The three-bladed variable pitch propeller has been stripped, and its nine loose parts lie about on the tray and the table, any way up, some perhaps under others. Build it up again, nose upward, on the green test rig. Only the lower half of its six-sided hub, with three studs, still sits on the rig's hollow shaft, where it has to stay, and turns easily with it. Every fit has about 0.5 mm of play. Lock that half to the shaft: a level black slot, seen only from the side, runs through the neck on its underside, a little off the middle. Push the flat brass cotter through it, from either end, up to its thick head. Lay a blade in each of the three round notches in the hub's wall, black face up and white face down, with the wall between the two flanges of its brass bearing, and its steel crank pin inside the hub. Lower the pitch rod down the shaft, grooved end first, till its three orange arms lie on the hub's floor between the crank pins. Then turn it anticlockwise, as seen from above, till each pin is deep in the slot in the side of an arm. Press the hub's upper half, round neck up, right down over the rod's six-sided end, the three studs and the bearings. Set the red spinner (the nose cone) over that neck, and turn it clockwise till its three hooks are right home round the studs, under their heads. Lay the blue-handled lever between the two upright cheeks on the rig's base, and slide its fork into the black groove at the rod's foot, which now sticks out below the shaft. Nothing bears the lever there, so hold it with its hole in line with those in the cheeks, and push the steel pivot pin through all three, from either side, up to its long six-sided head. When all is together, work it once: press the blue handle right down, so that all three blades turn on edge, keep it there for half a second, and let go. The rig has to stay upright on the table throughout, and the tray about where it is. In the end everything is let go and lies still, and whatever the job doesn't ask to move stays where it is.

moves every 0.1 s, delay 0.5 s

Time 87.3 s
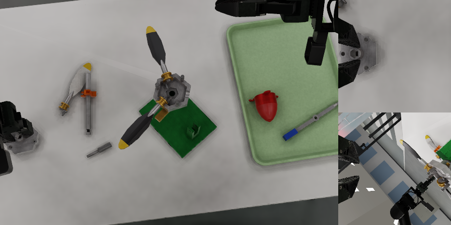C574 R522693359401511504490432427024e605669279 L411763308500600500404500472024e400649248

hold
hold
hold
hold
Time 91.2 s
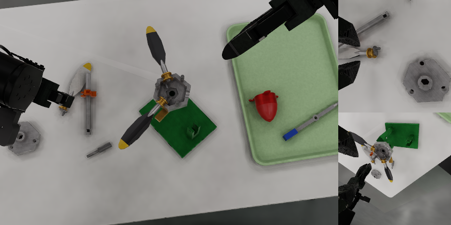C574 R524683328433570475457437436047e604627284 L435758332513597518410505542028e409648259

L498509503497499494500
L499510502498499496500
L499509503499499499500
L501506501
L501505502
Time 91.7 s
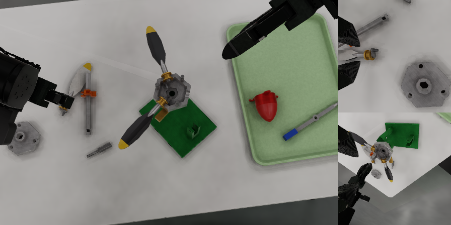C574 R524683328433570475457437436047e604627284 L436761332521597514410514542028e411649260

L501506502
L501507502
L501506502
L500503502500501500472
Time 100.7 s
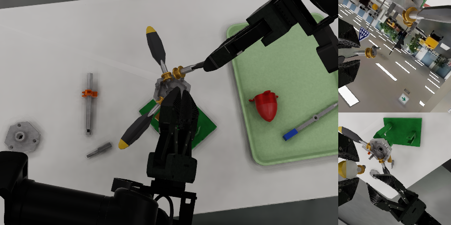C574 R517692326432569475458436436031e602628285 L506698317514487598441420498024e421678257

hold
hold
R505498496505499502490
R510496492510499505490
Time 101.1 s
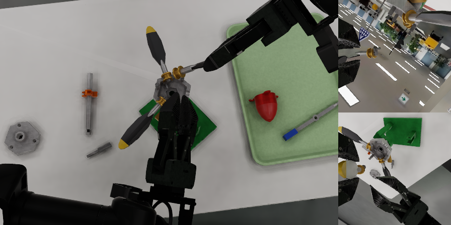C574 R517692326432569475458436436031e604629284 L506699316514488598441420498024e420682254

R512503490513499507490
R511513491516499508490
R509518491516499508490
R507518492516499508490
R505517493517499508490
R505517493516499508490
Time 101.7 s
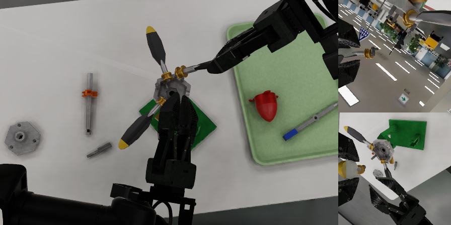C574 R519692325428568484462443427031e613631279 L506699315514488598441420498024e420682254

R505517493516499509490
R504519493516499508490
R504521492515498508490
R504521493515498508490
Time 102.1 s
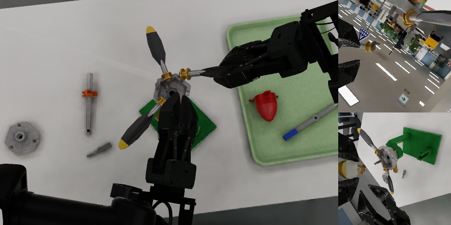C574 R521698324420560500470460414031e628639268 L506699315514488598441420498024e420682254

R504523494515499508490
R504524494515500508490
R504524495513500506490
R503522495510500505490
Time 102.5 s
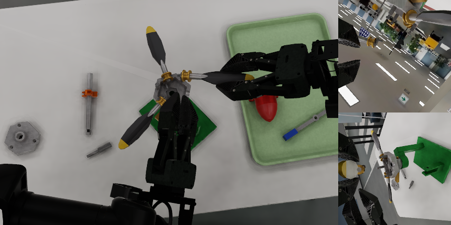C574 R522703323412547512477480405031e636647258 L506699315514488598441420498024e420682254

R501516497507499504490
R500514497503499502490
R500511499
R499510499501500500490
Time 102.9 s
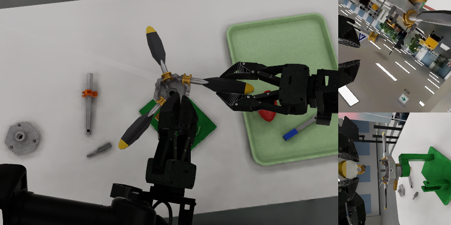C574 R524710322407532520479501402031e638653253 L506699315514488598441420498024e420682254

R499510499502500501490e498510499
R499510498e498510499
R500508499
R499503500
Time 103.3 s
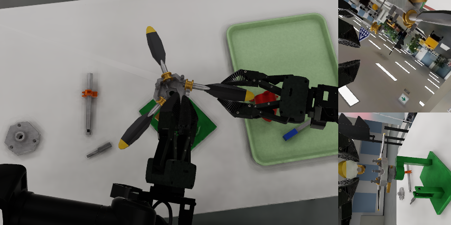C574 R524715322406526521480507402031e638658253 L506699315514488598441420498024e420682254

hold
hold
hold
hold
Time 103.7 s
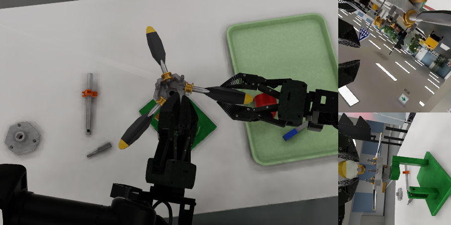C574 R524718321406525522479508403031e637660253 L506699315514488598441420498024e420682254

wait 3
R500507500
R499513499
R499511499
R499510499
R500510500
R500510499
R500509499
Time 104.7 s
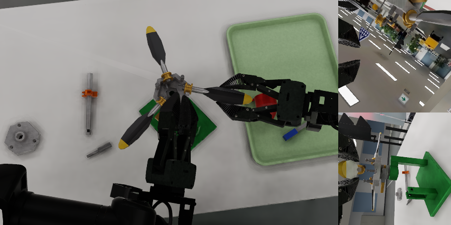C574 R524720322406525522480509403031e636661254 L506699315514488598441420498024e420682254

R500508499
R500507499
R500507499
R500507499
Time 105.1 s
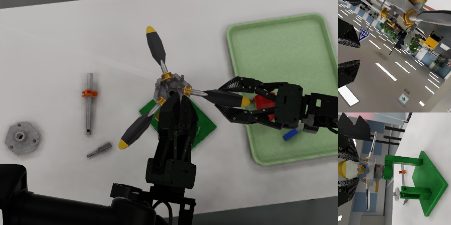C574 R524724321406525522480508402031e635663255 L506699315514488598441420498024e420682254

R500506499
R500503499
R500502499
R500502499
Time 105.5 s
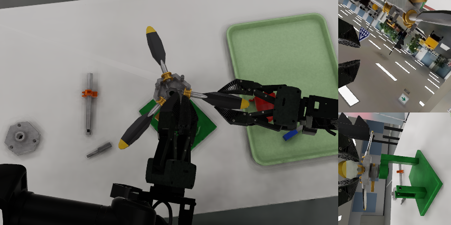C574 R524726321406525522480509402031e634665255 L506699315514488598441420498024e420682254

R500502499
R500502499
R500502499
hold
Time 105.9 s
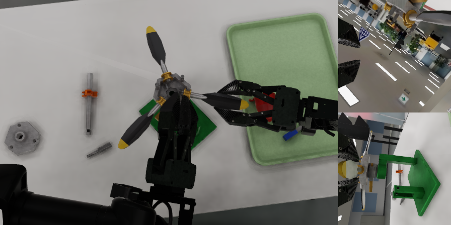C574 R524727321406525522479509402031e633665256 L506699315514488598441420498024e420682253

hold
R500501500500500500514 L493507490498499498500
R500501500501500500513 L487514479496498496500
R507498498501500500510 L484520473494497495500
R515495497 L483521473493497494500e487521466
R519494497 L483520475493497494500e486521462
R516490497499500500500 L481522475492495494500
R513487497498500500500 L481521477492495493500
R512484499499500499500 L481522478492496493500
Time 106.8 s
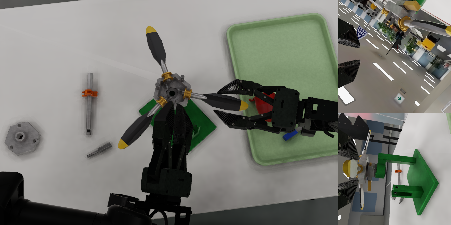C574 R524728321406525522480509402040e634665255 L503702310511490599438422499024e418684249

R497478502497499498500 L479524480491496493500e484505465
R482472506495499498500 L478526482491495492500e484503462
R474466507496498499500 L476526484491494492500
R473470507496498498487 L477525491492495493500
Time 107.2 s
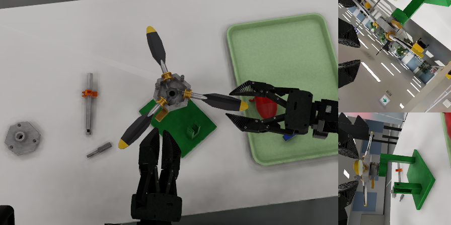C574 R530725319406526521480507402042e637662252 L495711299504501600429429503024e412690235

R470472507495497497487 L477526496492495493500
R468472507494497498490 L476527498491495493500e487492480
R480479505 L485517499494497496500e492496484
R480482505498498499500 L485516504495496496500
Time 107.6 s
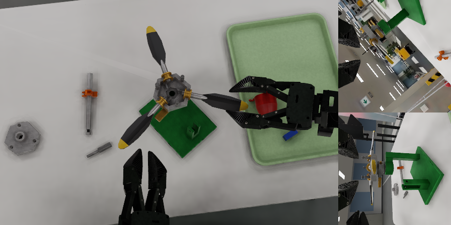C574 R526718319407531518481500402042e638657253 L486721291498512599421439506024e406690224

R475482506494498497500 L482521509493495493500
R467473508494498497500 L476524511492495493500
R480481507e489499514 L485514507495497496500
R480482507498498499500e487500515 L486513511495496496500
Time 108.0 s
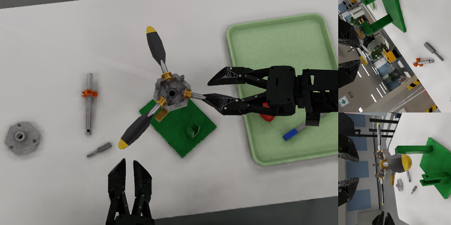C574 R517710321407535512484492402030e635655258 L479729290495522597416447508024e402687217

R475483507494498498500 L484519516493495494500
R467476508494497498500 L478521521493495494500
R479482507 L486512514496497496500
R479483507499499499500 L487510517496496496500
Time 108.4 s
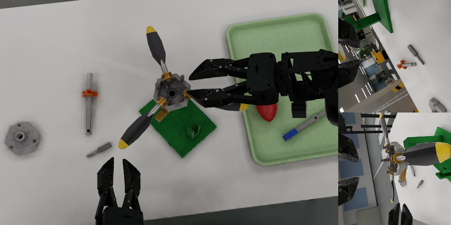C574 R506703322409540507486485402030e629652266 L471737293492532594411456507024e399684215

R475483508496500498500 L486516522493496494500
R466476508497499499500 L481516529494495493500
R479484506 L486509518497496496500
R492492503 L487510519496496497500
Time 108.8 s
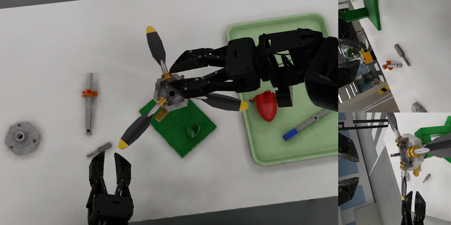C574 R496697323410543501488477403030e621650274 L465745298490541590407464506024e398682215

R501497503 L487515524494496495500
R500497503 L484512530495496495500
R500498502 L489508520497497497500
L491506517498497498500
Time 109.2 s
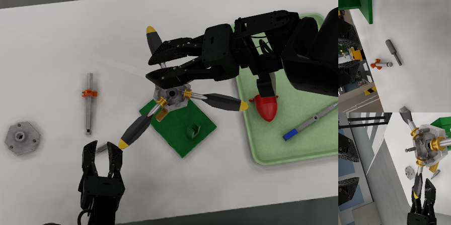C574 R487692325411546498488472405030e614648279 L460751306490550586404473504024e397680217

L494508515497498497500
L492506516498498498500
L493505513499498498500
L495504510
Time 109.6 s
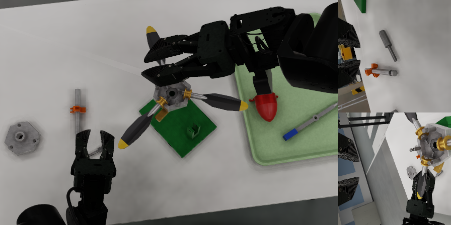C574 R487692326411546498488473405030e613647280 L455756314489557582402479501024e397680219

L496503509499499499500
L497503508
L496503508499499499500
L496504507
